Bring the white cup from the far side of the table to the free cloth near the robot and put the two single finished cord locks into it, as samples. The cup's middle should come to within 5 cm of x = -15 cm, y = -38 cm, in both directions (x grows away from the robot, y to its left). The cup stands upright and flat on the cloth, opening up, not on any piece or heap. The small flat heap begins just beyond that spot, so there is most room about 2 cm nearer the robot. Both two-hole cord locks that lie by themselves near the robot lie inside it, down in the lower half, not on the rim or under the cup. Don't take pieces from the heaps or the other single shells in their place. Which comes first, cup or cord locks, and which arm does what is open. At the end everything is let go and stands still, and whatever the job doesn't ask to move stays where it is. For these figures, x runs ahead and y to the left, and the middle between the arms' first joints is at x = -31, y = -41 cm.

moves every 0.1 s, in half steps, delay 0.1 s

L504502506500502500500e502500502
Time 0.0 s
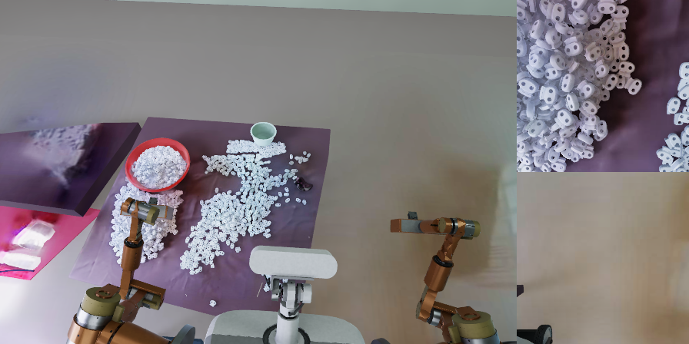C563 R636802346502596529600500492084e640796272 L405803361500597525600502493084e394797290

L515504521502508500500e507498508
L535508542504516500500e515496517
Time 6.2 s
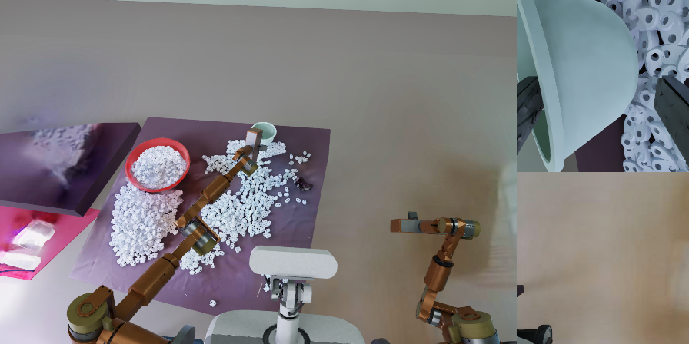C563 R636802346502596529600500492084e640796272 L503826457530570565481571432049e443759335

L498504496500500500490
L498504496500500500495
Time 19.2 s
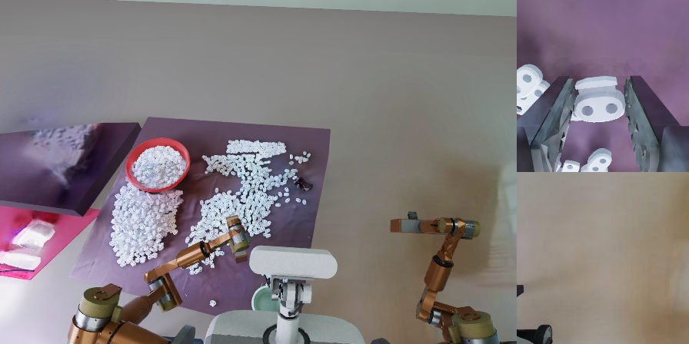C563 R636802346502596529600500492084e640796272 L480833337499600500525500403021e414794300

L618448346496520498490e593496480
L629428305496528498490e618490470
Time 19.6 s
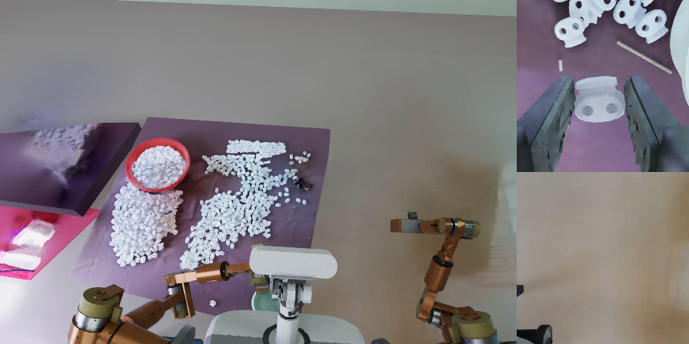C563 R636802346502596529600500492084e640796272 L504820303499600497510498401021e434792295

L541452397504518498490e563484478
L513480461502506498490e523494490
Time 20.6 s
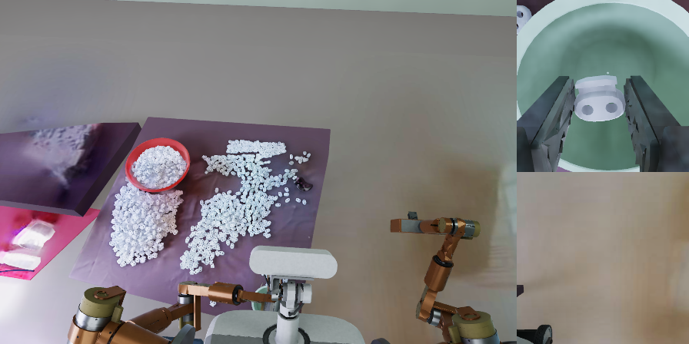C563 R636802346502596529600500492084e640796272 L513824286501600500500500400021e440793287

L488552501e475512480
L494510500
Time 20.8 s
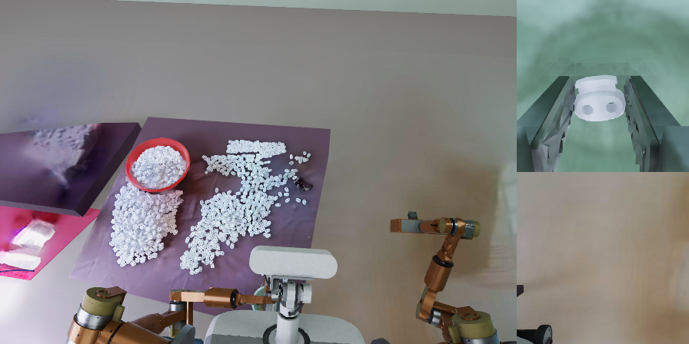C563 R636802346502596529600500492084e640796272 L510835286499600499500499400021e434796282

hold
hold
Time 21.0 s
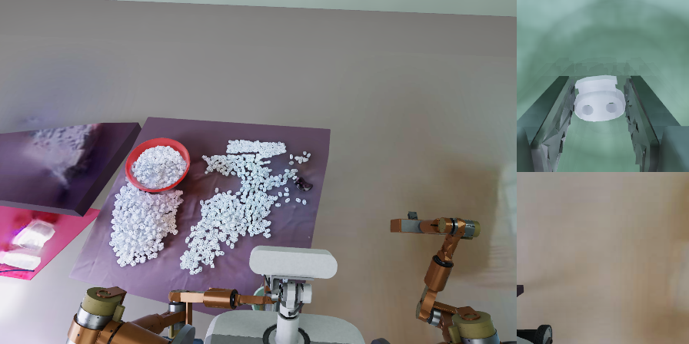C563 R636802346502596529600500492084e640796272 L510835286499600499500499400021e434796282

hold
L500488500500500500516
L500476500500500500516
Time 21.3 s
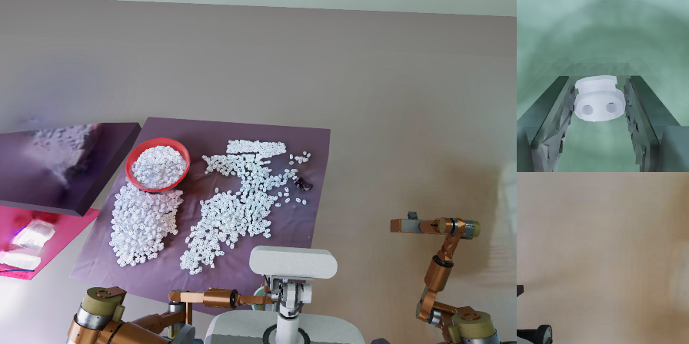C563 R636802346502596529600500492084e640796272 L510835286499600499500499400026e434796282

L502472500500500500505
L502472500
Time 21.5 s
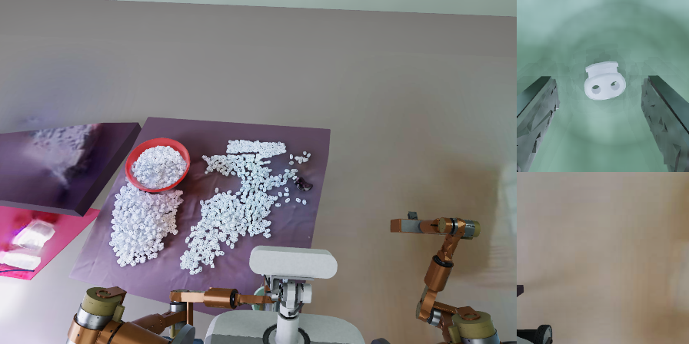C563 R636802346502596529600500492084e640796272 L510832287499600500500500400037e435796282

L502472500e510490525
L502472500e510488529
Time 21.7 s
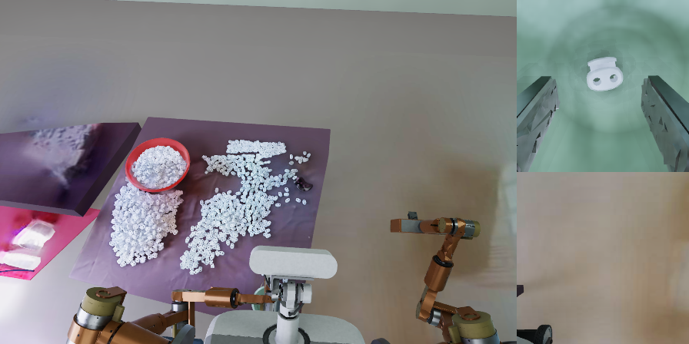C563 R636802346502596529600500492084e640796272 L511829286500600499500499400037e437795283

L500472502
L500484502
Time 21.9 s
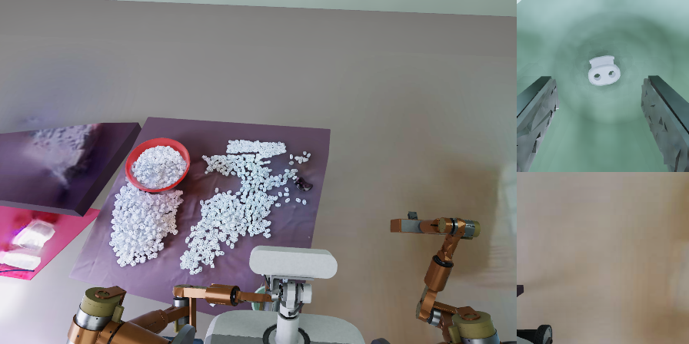C563 R636802346502596529600500492084e640796272 L511826287499600500500500400037e438794286

L496486500
L488478499
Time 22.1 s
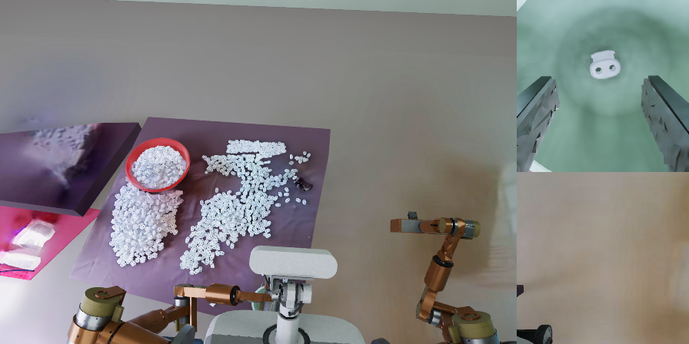C563 R636802346502596529600500492084e640796272 L510824287499600500500500400037e438794286

L486476499e499494522
L488476501e500492526
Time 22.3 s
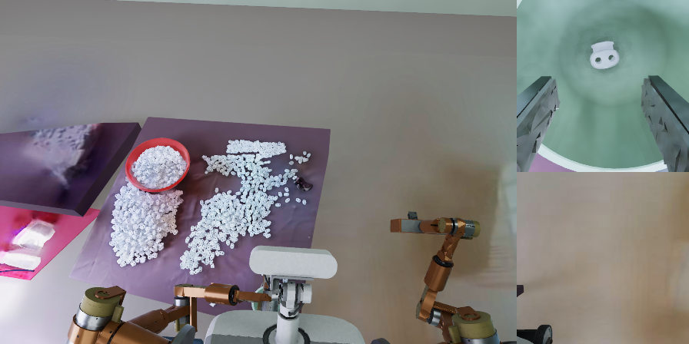C563 R636802346502596529600500492084e640796272 L509822286500600499500499400037e438794287

L490480503
L496492500
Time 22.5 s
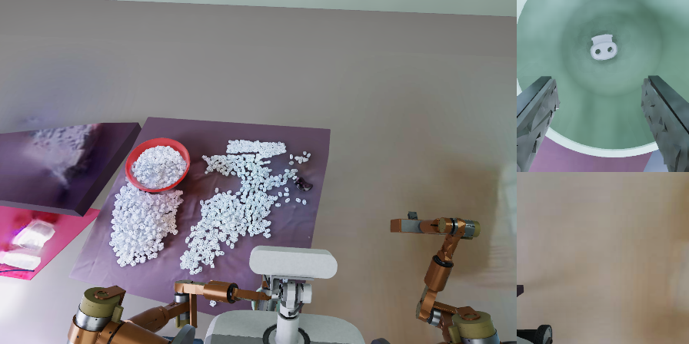C563 R636802346502596529600500492084e640796272 L508819287500600500500500400037e438793289

hold
hold
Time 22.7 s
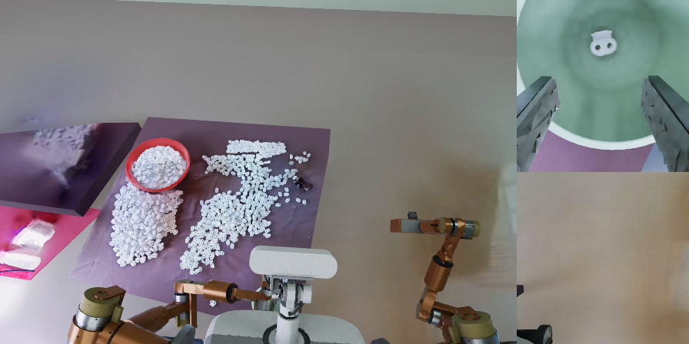C563 R636802346502596529600500492084e640796272 L508819287500600500500500400037e438793289

hold
L500498498500496498500e497504492
L500498496500486494500e492512468
L496498496497474488500e482524437
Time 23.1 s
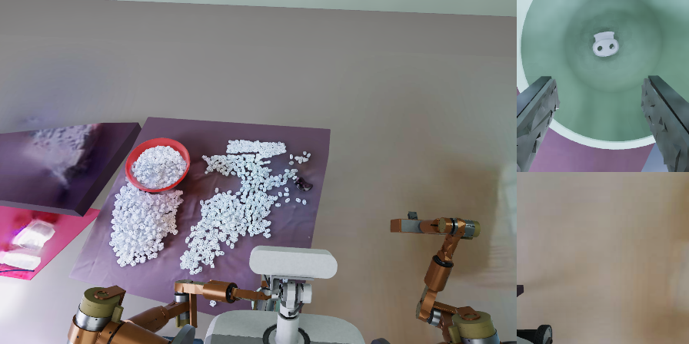C563 R636802346502596529600500492084e640796272 L508818287501600500502500400037e438793288

L484498495495462482500e472530406
L466502500493450484500e466530384
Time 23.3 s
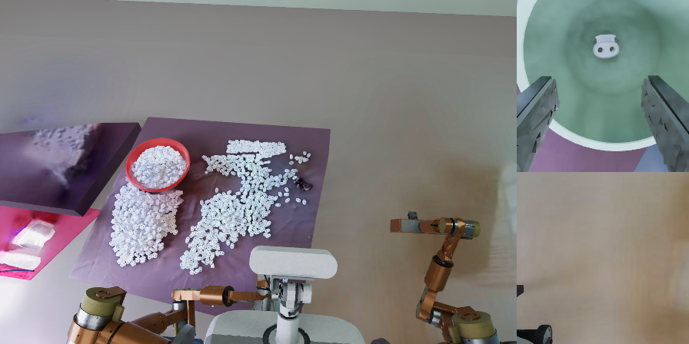C563 R636802346502596529600500492084e640796272 L507818287506600499514499401037e436796280

L442510506491440489500e463524368
L414520508492434495500e458516356
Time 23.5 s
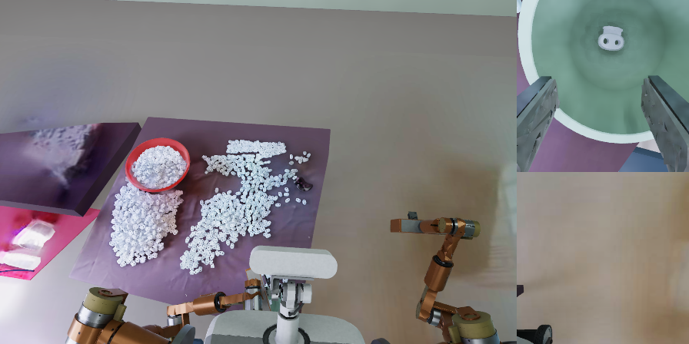C563 R636802346502596529600500492084e640796272 L503818288512599499533495406037e432799268

L386528504492430503500e458504352
L367532495493432511500e460492358
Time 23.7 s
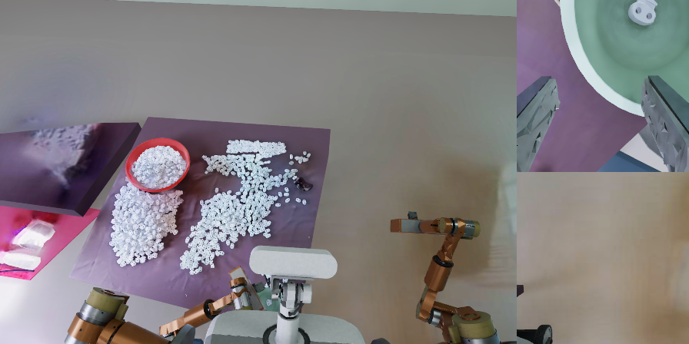C563 R636802346502596529600500492084e640796272 L492820289514599500556492417037e428800253

L359534483495438514500e463484370
L366528477495448516500e467478390
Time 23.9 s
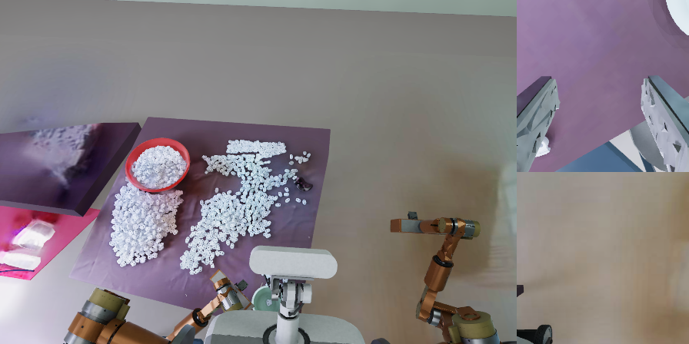C563 R636802346502596529600500492084e640796272 L478823289509600501575494434037e424799238

L390520475495460516500e479480419
L433512480497476512500e489486453
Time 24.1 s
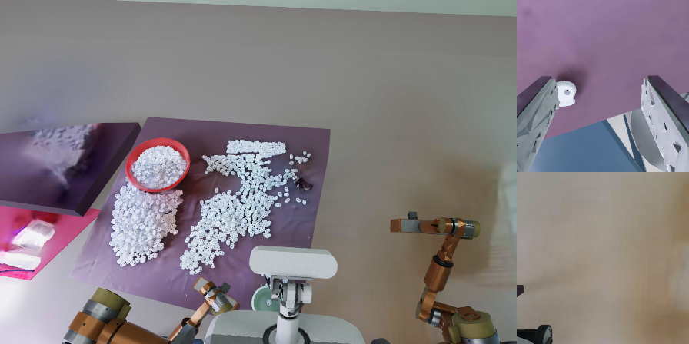C563 R636802346502596529600500492084e640796272 L464826286503600500586498449037e421797228

L473504490498492504500e495494480
L494500498
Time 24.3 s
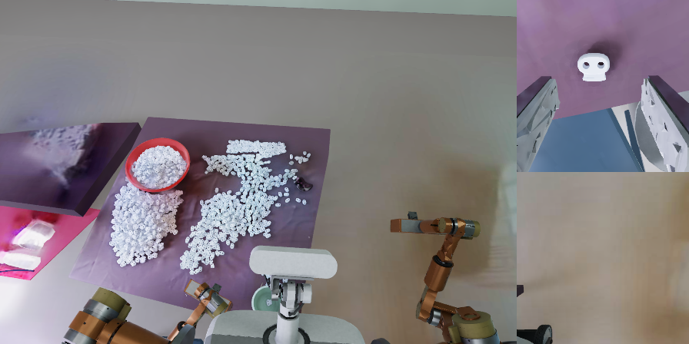C563 R636802346502596529600500492084e640796272 L459827285499600500589501455037e420796224

hold
hold
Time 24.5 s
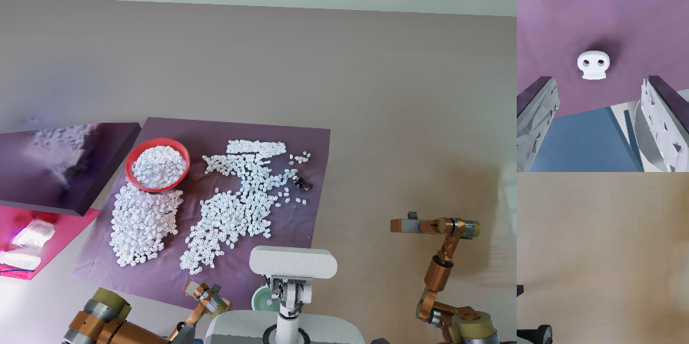C563 R636802346502596529600500492084e640796272 L458827285500600500589500455037e420796224

hold
L498524502e478502501
L496572506500496502500e436506506
L490580505500494502500e428506509
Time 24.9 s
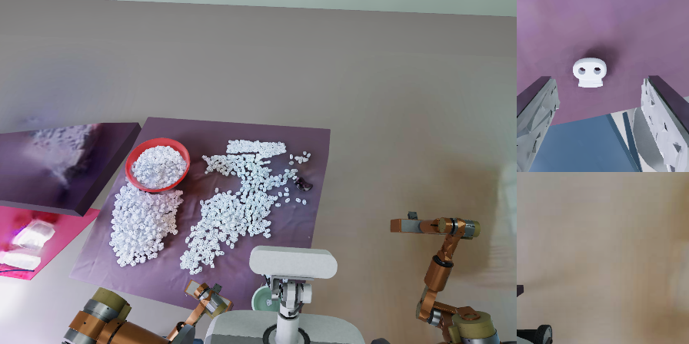C563 R636802346502596529600500492084e640796272 L459831286500600500590500456037e416796224

L490540501e462502503
L494508498
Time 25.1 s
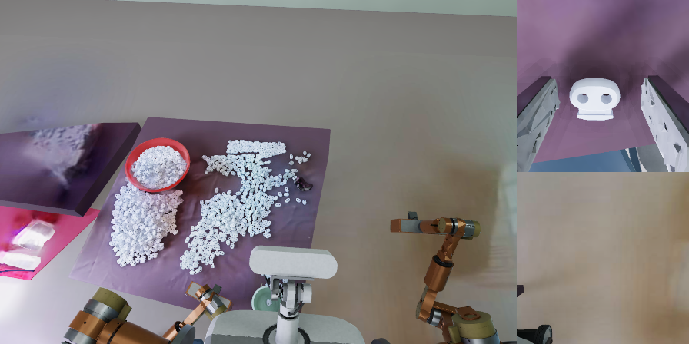C563 R636802346502596529600500492084e640796272 L458839286499600500590501457037e410797225

hold
hold
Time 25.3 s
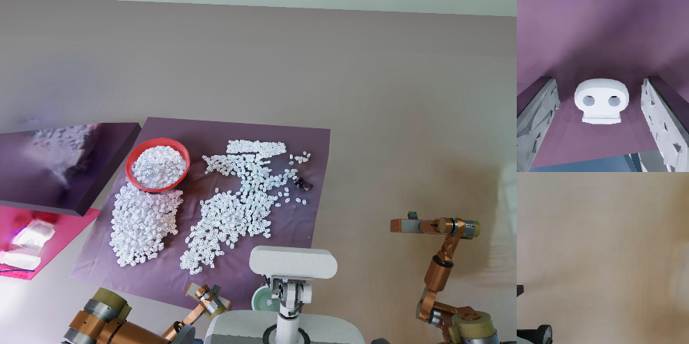C563 R636802346502596529600500492084e640796272 L457839286499600500590501457037e409797225

hold
L500500500500500500476
L500500500500500500476
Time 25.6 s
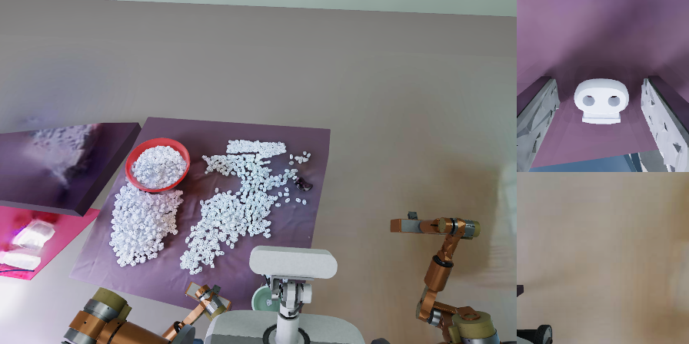C563 R636802346502596529600500492084e640796272 L457839286499600500590501457029e409797225

L500500500500500500492
L500500500500500500492
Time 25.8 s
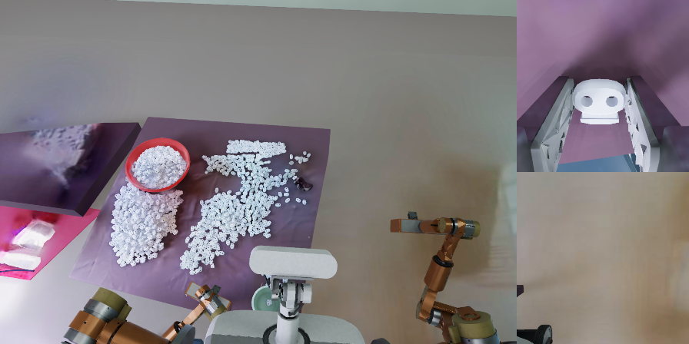C563 R636802346502596529600500492084e640796272 L457839286499600500590501457021e409797225

L500500500500500500492
L500488500
L500476500
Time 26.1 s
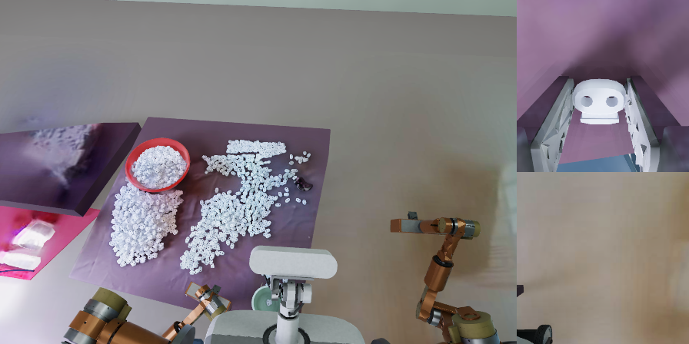C563 R636802346502596529600500492084e640796272 L457839286499600500590501457021e409797225

L500472500
L500472500e496508526
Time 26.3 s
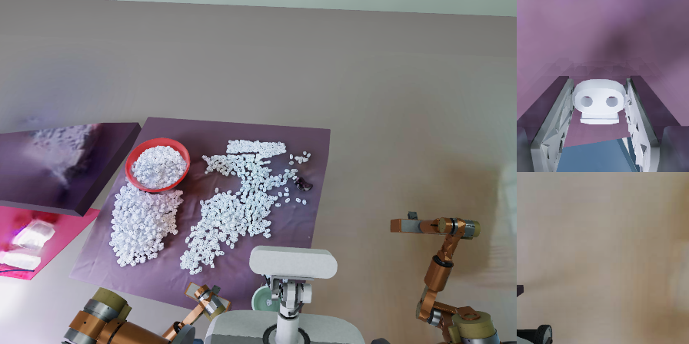C563 R636802346502596529600500492084e640796272 L457836285499600499591501458021e410797225

L502472502e494510530
L500474504
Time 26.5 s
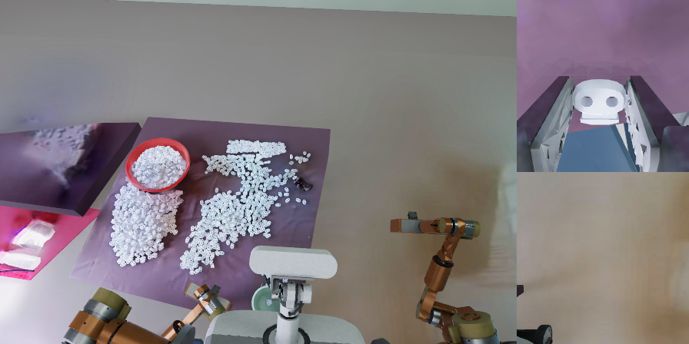C563 R636802346502596529600500492084e640796272 L457833285499600500590500457021e410798228

L500474502
L500472500
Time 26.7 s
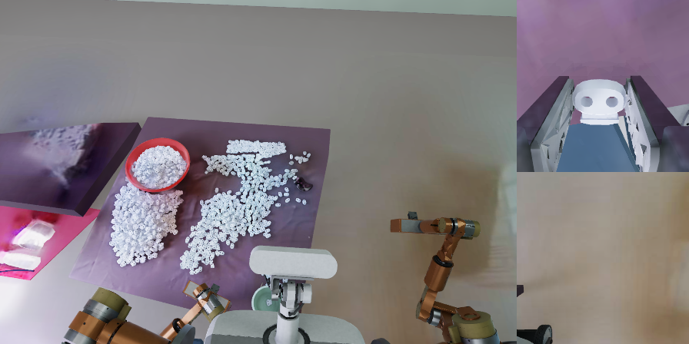C563 R636802346502596529600500492084e640796272 L457831286499600500590501457021e410798229

L502472500
L502472500e558488472
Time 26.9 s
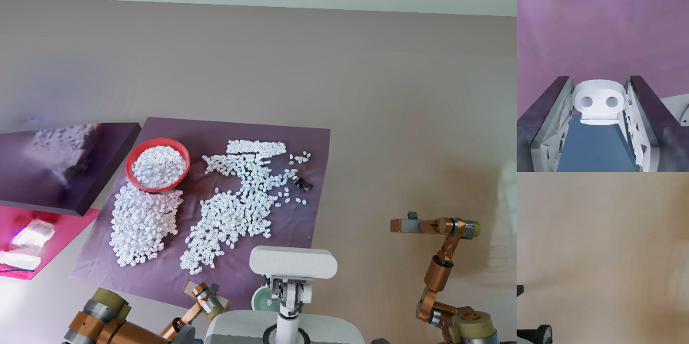C563 R636802346502596529600500492084e640796272 L457827285499600500591501458021e413798230

L502484502
L504496498
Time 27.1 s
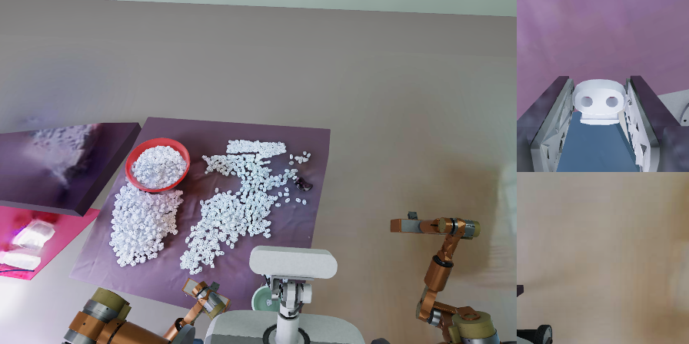C563 R636802346502596529600500492084e640796272 L458824286499600501590501457021e418798228

hold
hold
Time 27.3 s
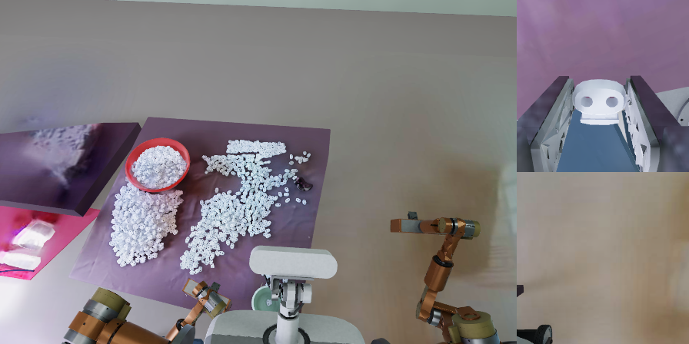C563 R636802346502596529600500492084e640796272 L458824286500600500590500457021e420797227

L530498502500508496490e509504517
L609492505497526490490e538512562
L681480502497544488490e572514611
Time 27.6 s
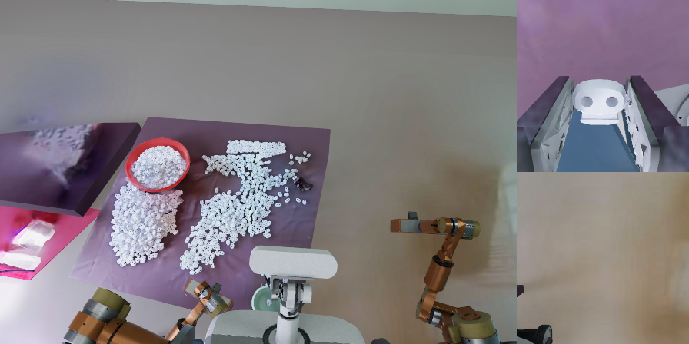C563 R636802346502596529600500492084e640796272 L464824286501600499588498452021e422798231

L702468495502556494490e592504640
L676468488504556502490e594490642
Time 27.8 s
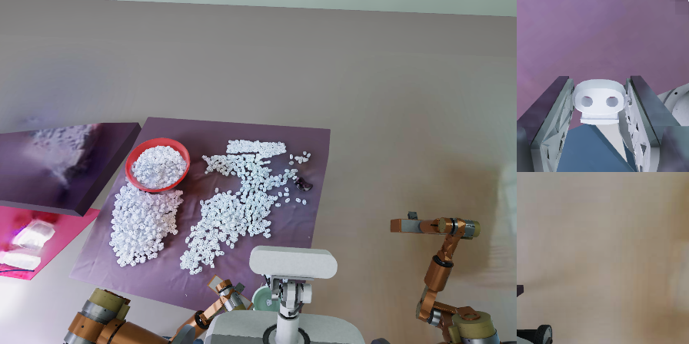C563 R636802346502596529600500492084e640796272 L485822285505600497577494437021e430799243

L624474490507544510490e580480621
L568484495507526510490e551482579
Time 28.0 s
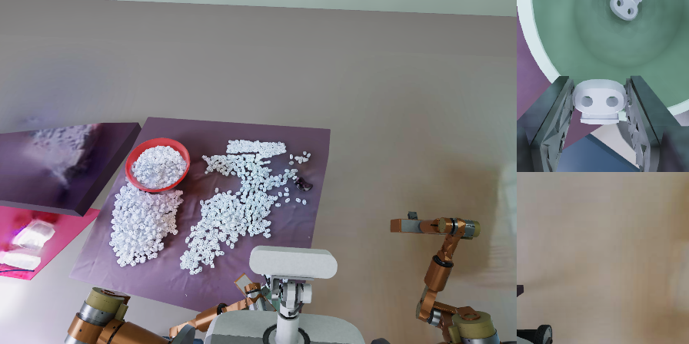C563 R636802346502596529600500492084e640796272 L502819283503600498564497423021e439798257

L524492502504510504490e520492531
L504498502
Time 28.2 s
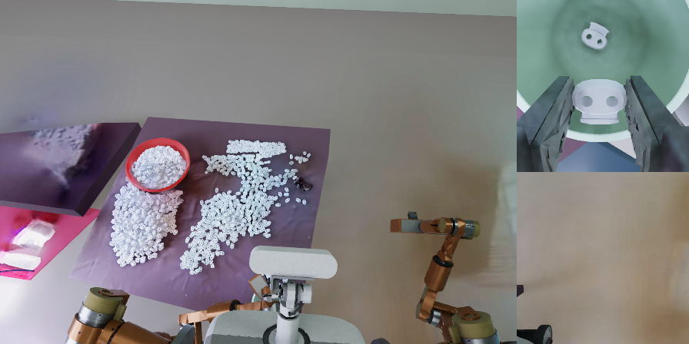C563 R636802346502596529600500492084e640796272 L508817283500600500557500418021e444796264

hold
hold
